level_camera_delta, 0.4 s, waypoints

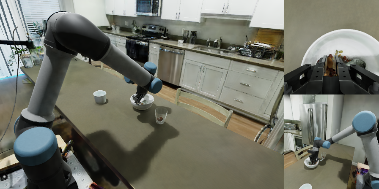R -12 557 908, -25 94 22, 67 0 74, 18. Camera 613, 2 48 87, 100 -4 0

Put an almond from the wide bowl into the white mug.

R495507501500499500500
